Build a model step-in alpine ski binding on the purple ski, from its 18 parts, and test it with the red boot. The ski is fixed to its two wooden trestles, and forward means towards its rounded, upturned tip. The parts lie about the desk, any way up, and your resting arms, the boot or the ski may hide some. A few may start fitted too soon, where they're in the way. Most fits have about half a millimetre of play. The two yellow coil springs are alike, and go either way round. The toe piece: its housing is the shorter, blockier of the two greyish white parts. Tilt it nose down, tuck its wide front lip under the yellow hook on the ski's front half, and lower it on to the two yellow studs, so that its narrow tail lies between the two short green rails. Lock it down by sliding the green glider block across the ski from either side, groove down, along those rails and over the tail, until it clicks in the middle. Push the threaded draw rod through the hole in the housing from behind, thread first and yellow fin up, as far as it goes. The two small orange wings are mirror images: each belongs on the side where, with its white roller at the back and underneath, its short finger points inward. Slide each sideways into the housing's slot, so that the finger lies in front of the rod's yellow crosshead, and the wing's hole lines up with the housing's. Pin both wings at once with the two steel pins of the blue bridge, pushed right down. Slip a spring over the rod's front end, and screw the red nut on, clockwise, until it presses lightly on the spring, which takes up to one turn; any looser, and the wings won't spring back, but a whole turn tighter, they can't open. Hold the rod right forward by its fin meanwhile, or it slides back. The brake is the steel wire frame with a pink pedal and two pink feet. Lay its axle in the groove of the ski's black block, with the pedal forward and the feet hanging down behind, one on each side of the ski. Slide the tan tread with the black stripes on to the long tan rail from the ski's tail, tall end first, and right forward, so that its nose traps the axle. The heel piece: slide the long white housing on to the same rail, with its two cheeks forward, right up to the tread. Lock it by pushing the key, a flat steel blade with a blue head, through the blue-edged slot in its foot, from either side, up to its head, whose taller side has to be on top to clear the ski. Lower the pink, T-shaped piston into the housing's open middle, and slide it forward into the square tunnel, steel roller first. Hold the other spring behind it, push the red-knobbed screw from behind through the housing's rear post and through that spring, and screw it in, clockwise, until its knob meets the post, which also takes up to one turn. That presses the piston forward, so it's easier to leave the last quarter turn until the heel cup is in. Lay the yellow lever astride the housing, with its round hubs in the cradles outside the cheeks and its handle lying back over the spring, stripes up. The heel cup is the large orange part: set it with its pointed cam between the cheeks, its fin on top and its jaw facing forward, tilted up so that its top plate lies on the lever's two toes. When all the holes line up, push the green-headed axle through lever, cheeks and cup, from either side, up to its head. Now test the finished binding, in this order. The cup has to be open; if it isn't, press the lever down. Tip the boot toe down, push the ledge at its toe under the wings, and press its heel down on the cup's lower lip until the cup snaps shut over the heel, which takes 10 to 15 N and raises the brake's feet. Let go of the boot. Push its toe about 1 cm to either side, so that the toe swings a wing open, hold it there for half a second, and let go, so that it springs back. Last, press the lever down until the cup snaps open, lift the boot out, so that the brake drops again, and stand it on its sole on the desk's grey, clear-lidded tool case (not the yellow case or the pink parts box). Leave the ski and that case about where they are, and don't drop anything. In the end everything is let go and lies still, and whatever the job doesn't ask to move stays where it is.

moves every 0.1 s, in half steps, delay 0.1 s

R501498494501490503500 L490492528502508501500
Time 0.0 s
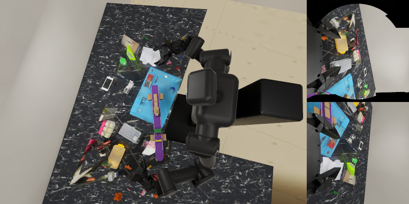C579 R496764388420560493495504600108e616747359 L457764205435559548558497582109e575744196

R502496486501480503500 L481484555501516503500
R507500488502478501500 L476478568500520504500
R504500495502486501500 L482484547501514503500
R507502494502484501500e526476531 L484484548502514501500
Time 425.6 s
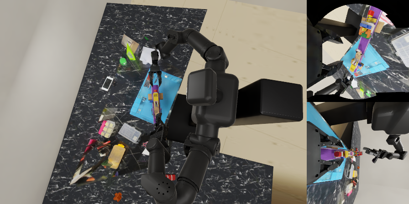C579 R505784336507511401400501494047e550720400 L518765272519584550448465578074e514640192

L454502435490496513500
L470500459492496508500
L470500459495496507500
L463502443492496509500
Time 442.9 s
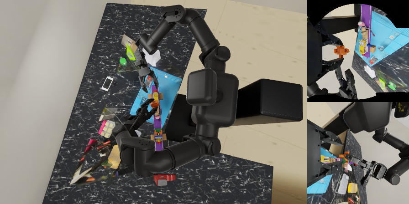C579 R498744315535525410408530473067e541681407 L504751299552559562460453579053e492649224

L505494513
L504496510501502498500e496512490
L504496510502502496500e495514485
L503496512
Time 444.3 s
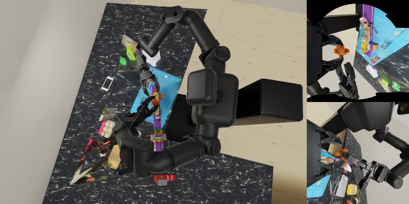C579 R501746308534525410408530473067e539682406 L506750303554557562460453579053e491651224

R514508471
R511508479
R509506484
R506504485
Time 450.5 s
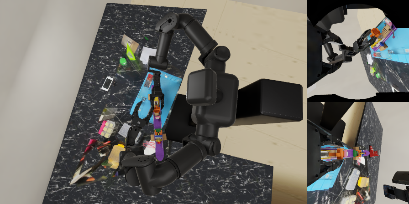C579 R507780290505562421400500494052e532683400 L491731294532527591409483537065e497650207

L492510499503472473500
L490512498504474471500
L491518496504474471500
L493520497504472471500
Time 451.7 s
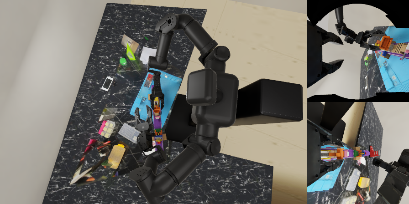C579 R507780290505562421400500494052e532684400 L482742292482514597410539478065e498666194

L494536499505474472500
L492534499505474472500
L494536499505472472500
L494540499505472472500
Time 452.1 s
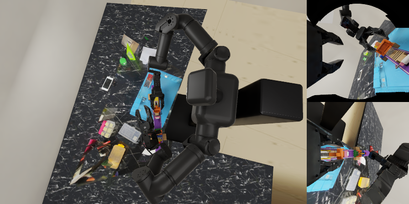C579 R507780290505562421400500494052e532684400 L479749291465516592426556462065e498674192

L494544499505472472500
L494544499505472474500
L496548500505474472500e509556489
L494552499505474472500e514558488
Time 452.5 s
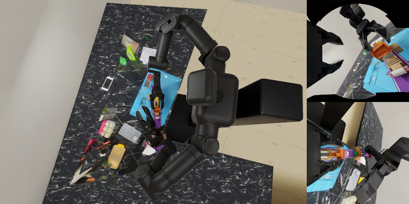C579 R507780290505562421400500494052e532684400 L476759290450521584447569451065e499685191

L491558501505472472500
L493566501505472472500
L497570501505476474500
L497566501503480477500
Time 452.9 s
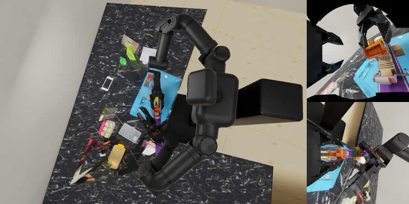C579 R507780290505562421400500494052e532684400 L474772289439530573473579445065e501697191

L497554503503484484500e520556500
L498544504503486488500e520548498
L499540497502488490500
L498532499502492490500
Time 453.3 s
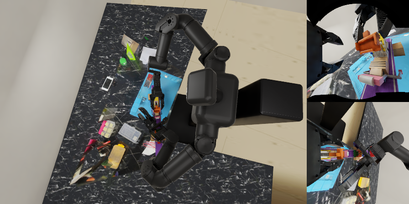C579 R507780290505562421400500494052e532684400 L473782289435535567486582444065e503706191

L497524501501494492500
L497518501502494496500
L499516502502494496500
L502514501
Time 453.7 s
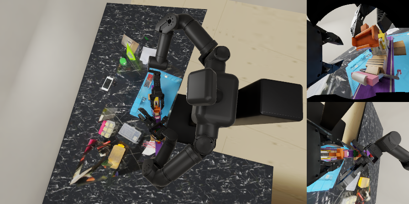C579 R507780290505562421400500494052e532684400 L472786289433537564492583444065e505710192

L501512503502498496500e511514494
L500514500500496496500e514514493
L499512497
L500510500501498498500
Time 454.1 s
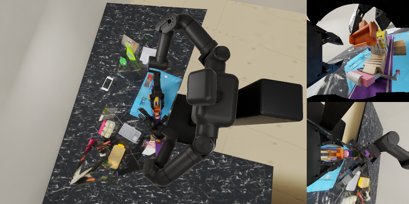C579 R507780290505562421400500494052e532684400 L472788289433539563495583444065e506712192

L500506500
hold
hold
hold
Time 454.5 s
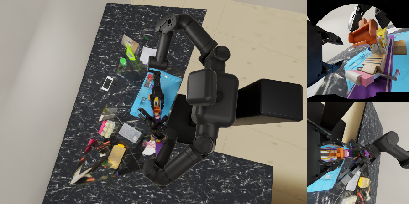C579 R507780290505562421400500494052e532684400 L472788289433539563496583445065e506713192

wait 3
R502500501496500500500
R501502503
R499506506
R500508511
R501512513
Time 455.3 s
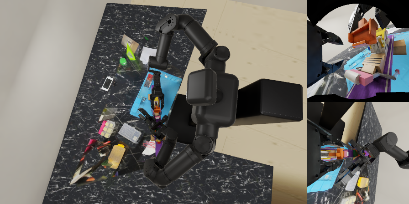C579 R508780290505560420400499493052e533685400 L472788289433539563496583445065e506713192

R500514515
R498514514
R498512514
R499512513
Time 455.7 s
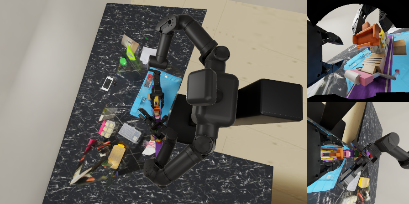C579 R507783292505560420400499493052e534686401 L472788289433539563496583445065e506713192

R500510511
R500510511
R499510513
R500508511
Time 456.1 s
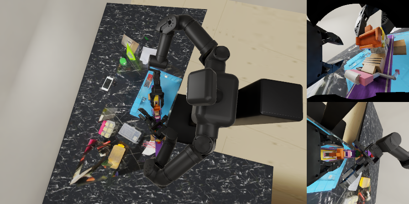C579 R507784294505560420400499493052e534687401 L472788289433539563496583445065e506713192

R499506506
R500502504
hold
hold
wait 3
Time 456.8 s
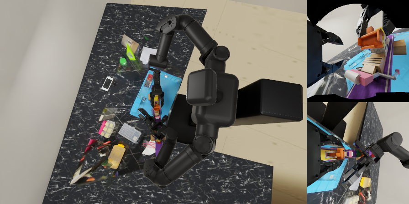C579 R507785295505560420400500494052e535688402 L472788289433539563496583445065e506713192

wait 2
R501504503
R499508506
R499510508
R500510511
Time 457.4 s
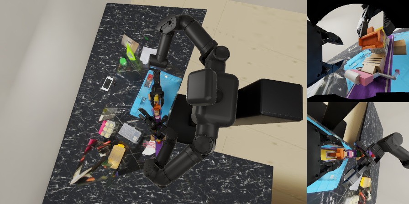C579 R507786296505560420400499493052e535688402 L472788289433539563496583445065e506713192

R500510511
R499508506
R499506502
R499504502
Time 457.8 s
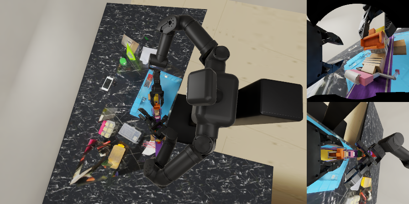C579 R507787297505560420400500493052e535689402 L472788289433539563496583445065e506713192

R499504502
hold
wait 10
R500500500500500500514
R500500500500500500509
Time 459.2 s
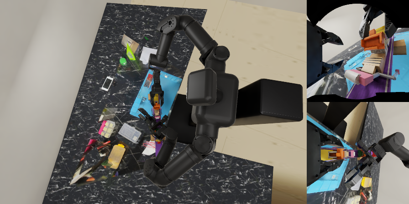C579 R507787297505560420400500494053e535689402 L472788289433539563496583445065e506713192

R501500498500500500506
hold
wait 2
R501482524
R499464548
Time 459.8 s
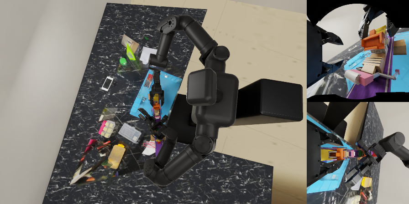C579 R508786298506560420400500493060e537688403 L472788289433539563496583445065e506713192

R493466543
R490464539500510500500
R492458549500518496500
R490454559501520494500
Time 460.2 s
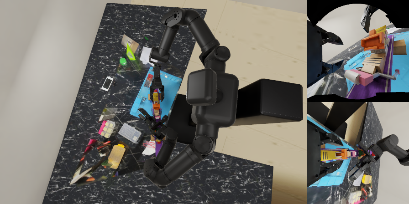C579 R507779308501560420400502500060e546683409 L472788289433539563496583445065e506713192

R490454559500522496500
R488454558500526496500
R491458553501526494500
R489460556501526494500 L512490527497512501500
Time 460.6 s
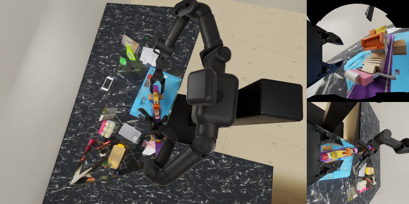C579 R505771320491561422402507517060e562679416 L472788289433539563496583445065e506712192

R487462562501528494500 L525480554495526502500e485480505
R488470549500524496500 L519474552498524504500e486478503
R489474547499524497500 L515474546498522504500
R488480558500528496500 L524474556496528505500
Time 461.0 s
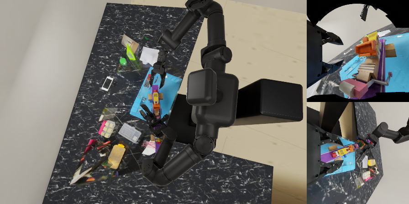C579 R503767332480563425407511534060e580681419 L477785299444540572486581444065e503709193

R488482549500524496500 L518474549496524505500
R489482547499524497500 L518474549496524505500
R487484557500526496500 L525472558496528505500
R488486549499522497500 L520474550498524504500
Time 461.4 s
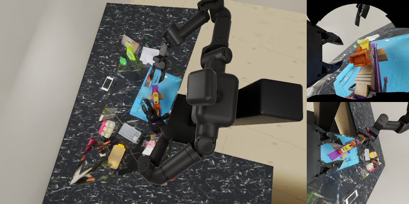C579 R502765344470565431415515551060e595689418 L482781311458541581472579445065e499703197

R487486551499524497500 L508484523499512502500
R489490563499530493500 L498492504
R490492548500524496500 L497496501
R490494548500522496500
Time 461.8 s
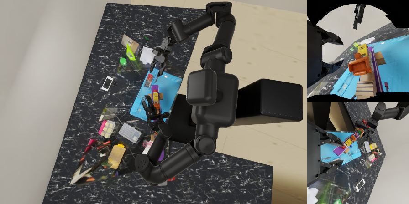C579 R500764356460567437426518565060e605694416 L483779314462541583469579447065e496701198

R492498560499528493500
R491498553500524496500
R491500551500522496500
R490502565501528492500
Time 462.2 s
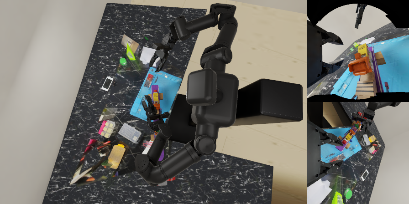C579 R498764366453569444439521577060e609697414 L483779314462541583469579447065e496701198

R493502553502524494500
R491500553502522496500
R490504563501528494500
R488502554500524496500
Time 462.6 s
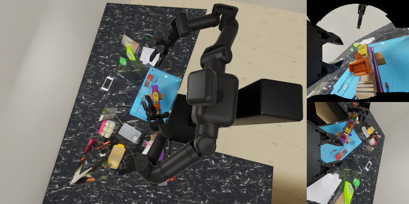C579 R497766379448573455457523587060e611698413 L483779314462541583469579447065e496701198

R489502552500522496500
R490506563501528494500
R491504553500522496500e501518494
R491506553500522496500e497520497
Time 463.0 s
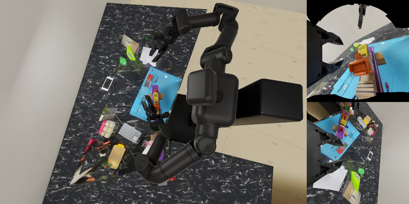C579 R496767390445575464473524593060e611699412 L483779314462541583469579447065e496700198

R488510564501530494500
R491508551500522496500
R492510549500520496500
R491516561501528494500
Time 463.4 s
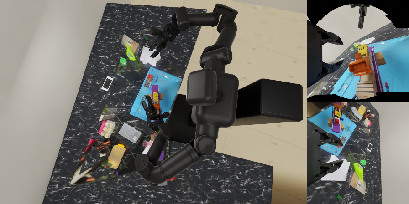C579 R494770401442578475491525597060e610701412 L483779314462541583469579447065e496700198

R491512551501522494500
R490514548501522494500
R489518561501528494500
R491516551500522496500
